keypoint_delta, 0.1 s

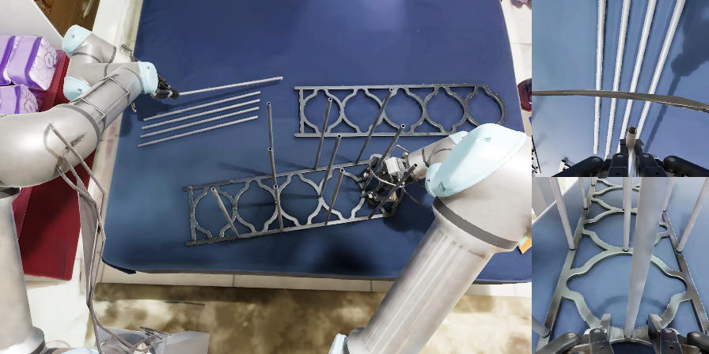R 239 1082 356, -66 74 -9, -14 0 99, 43. L -335 985 640, 61 80 -2, -35 29 89, 8. Camera 1104, -5 94 34, 100 5 0

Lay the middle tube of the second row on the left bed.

R500500500499500504501500495 L421580499526473532516486543
